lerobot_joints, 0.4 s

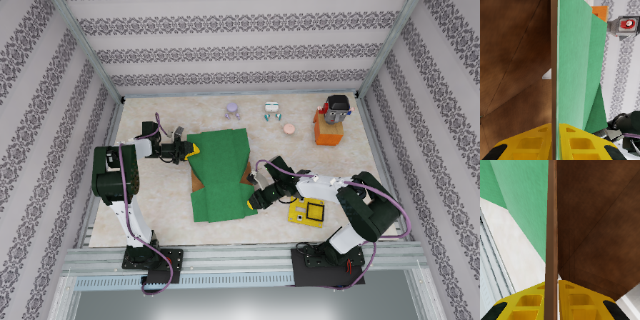R joints 37 90 38 -12 -40 10, 175 -31 52, -14 72 -68, 56 -51 -66, 3. L joints 6 112 63 -20 69 -20, 380 173 93, 17 -92 -35, 4 -35 94, 3. Camera -151 2 956, 49 0 -87, -2 -100 -1
{"right_j1.pos": 37.5, "right_j2.pos": 90.0, "right_j3.pos": 38.5, "right_j4.pos": -11.8, "right_j5.pos": -40.5, "right_j6.pos": 10.4, "right_grip.pos": 3, "left_j1.pos": 5.7, "left_j2.pos": 112.2, "left_j3.pos": 63.0, "left_j4.pos": -20.3, "left_j5.pos": 69.2, "left_j6.pos": -19.9, "left_grip.pos": 3}

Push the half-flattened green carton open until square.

{"right_j1.pos": 38.7, "right_j2.pos": 86.7, "right_j3.pos": 33.6, "right_j4.pos": -2.4, "right_j5.pos": -37.3, "right_j6.pos": 8.4, "right_grip.pos": 0, "left_j1.pos": 5.7, "left_j2.pos": 111.8, "left_j3.pos": 67.3, "left_j4.pos": -28.7, "left_j5.pos": 69.5, "left_j6.pos": -16.3, "left_grip.pos": 0}
